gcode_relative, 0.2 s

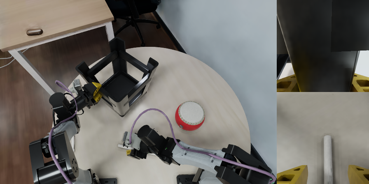R 160 67 64, 19 70 -68, 97 -26 0, 43. L 383 193 209, 65 -76 -4, 3 -3 100, 40. Camera -34 17 889, 50 0 -87, -4 -100 -2

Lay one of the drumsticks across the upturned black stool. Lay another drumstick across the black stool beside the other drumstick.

T1 G91 G1 X0.0 Y0.0 Z0.0 A0.0 B0.0 C0.0 S42.2
T2 G91 G1 X-1.5 Y-0.6 Z-11.8 A-0.4 B-0.9 C-0.1 S0.0
